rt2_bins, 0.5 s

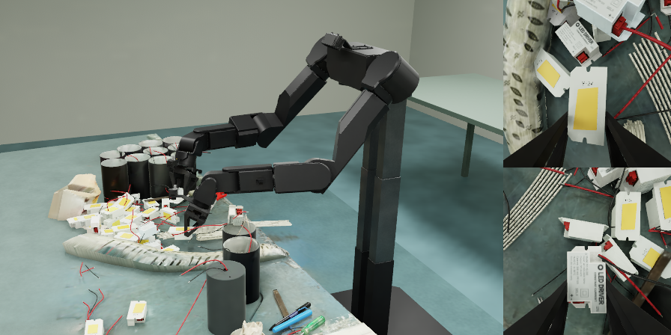R 569 -189 78, 32 29 -90, 67 -74 0, 39. L 608 87 62, 45 -1 -89, -35 -92 -17, 41. Camera 965 1698 866, -31 -89 -34, -94 33 0

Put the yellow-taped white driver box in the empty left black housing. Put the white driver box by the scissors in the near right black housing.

0 118 115 184 103 155 117 255 124 174 203 135 166 137 255
